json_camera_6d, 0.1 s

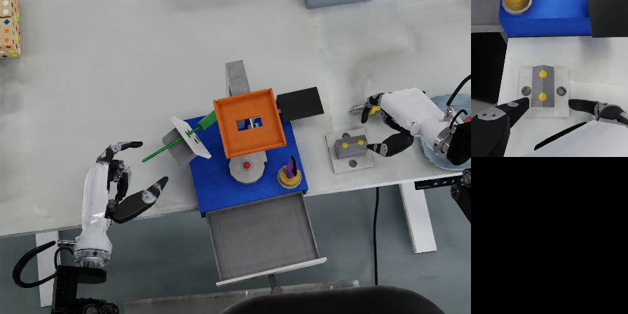R 228 -42 1175, -63 33 70, -19 -94 28, 40, tips -15 115 193, -15 180 201, -26 128 150, -48 134 144, -69 139 137. L -135 8 1075, 81 -59 7, -58 -78 23, 64, tips 57 114 194, 59 198 201, 60 136 146, 80 139 136, 101 145 128. Camera 1181, 0 -29 -96
{"right": {"position": [0.228, -0.042, 1.175], "rotation": [-0.755, -0.036, -0.654, -0.194, -0.942, 0.276], "gripper": 0.040, "thumb": [-0.015, 0.115, 0.193], "index": [-0.015, 0.180, 0.201], "middle": [-0.026, 0.128, 0.150], "ring": [-0.048, 0.134, 0.144], "little": [-0.069, 0.139, 0.137]}, "left": {"position": [-0.135, 0.008, 1.075], "rotation": [0.081, 0.230, 0.970, -0.584, -0.777, 0.233], "gripper": 0.064, "thumb": [0.057, 0.114, 0.194], "index": [0.059, 0.198, 0.201], "middle": [0.060, 0.136, 0.146], "ring": [0.080, 0.139, 0.136], "little": [0.101, 0.145, 0.128]}}

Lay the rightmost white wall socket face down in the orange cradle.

{"right": {"position": [0.225, -0.038, 1.176], "rotation": [-0.727, -0.049, -0.685, -0.194, -0.942, 0.273], "gripper": 0.045, "thumb": [-0.015, 0.115, 0.193], "index": [-0.015, 0.180, 0.201], "middle": [-0.026, 0.128, 0.150], "ring": [-0.048, 0.134, 0.144], "little": [-0.069, 0.139, 0.137]}, "left": {"position": [-0.135, 0.008, 1.075], "rotation": [0.081, 0.230, 0.970, -0.584, -0.778, 0.233], "gripper": 0.069, "thumb": [0.057, 0.114, 0.194], "index": [0.059, 0.197, 0.201], "middle": [0.060, 0.136, 0.146], "ring": [0.080, 0.139, 0.136], "little": [0.101, 0.145, 0.128]}}
